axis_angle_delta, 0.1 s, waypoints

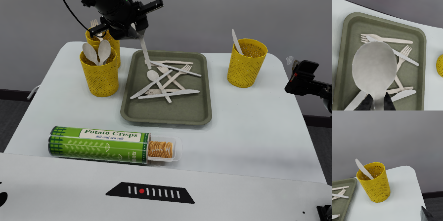R 242 -293 202, 98 5 -18, 1 -98 -22, 88. L 397 62 165, 53 -31 -79, 8 -91 41, 10. Camera -166 -13 507, 68 0 -73, 4 -100 3

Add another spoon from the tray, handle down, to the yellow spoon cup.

right position: 0.0 0.0 0.0
left position: -0.2 2.9 2.2; rotation: 0.41 -0.76 -0.50 14.9; gripper: 0.0
